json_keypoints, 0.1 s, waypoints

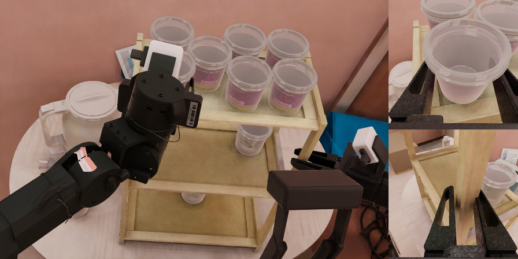R 215 -117 325, 58 80 -13, 81 -59 0, 21. L 276 113 453, 93 -32 -21, -33 -95 0, 58. Camera -250 218 954, 64 -19 -75, -14 -98 13
{"right": {"points": [144.6, -212.6, 340.6, 198.2, -104.4, 324.9, 231.4, -128.7, 325.0]}, "left": {"points": [164.7, 151.6, 477.4, 263.1, 76.5, 452.8, 288.5, 150.1, 452.7]}}

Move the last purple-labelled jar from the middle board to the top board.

{"right": {"points": [144.0, -212.6, 341.3, 202.1, -107.6, 325.2, 227.9, -126.8, 325.3]}, "left": {"points": [166.1, 151.5, 475.1, 266.1, 81.1, 450.5, 288.3, 145.4, 450.5]}}
